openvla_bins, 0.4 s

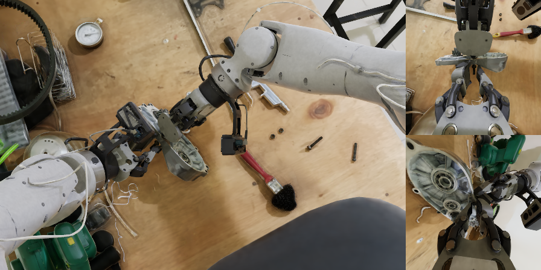R -71 -3 941, -73 62 29, -38 0 -93, 8. L -100 21 946, 62 -28 73, 60 77 -22, 10. Camera 1017, 0 -26 -97

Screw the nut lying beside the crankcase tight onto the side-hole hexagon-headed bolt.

128 128 128 59 186 155 0 128 128 128 128 128 128 0
